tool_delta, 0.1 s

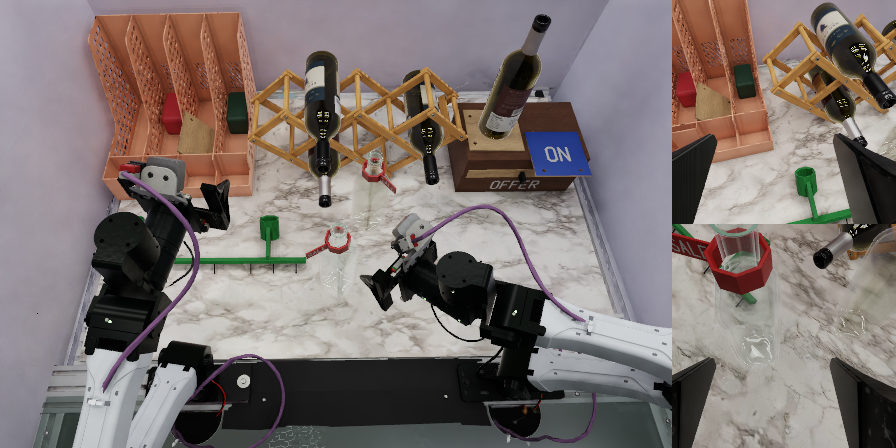R 82 744 343, -70 29 65, 67 -4 74, 84. L -217 601 418, 19 0 98, 98 0 -19, 86. Camera 941, 0 87 49, 100 0 0

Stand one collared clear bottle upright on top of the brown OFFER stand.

R496489509523504498501 L500500500500500500500
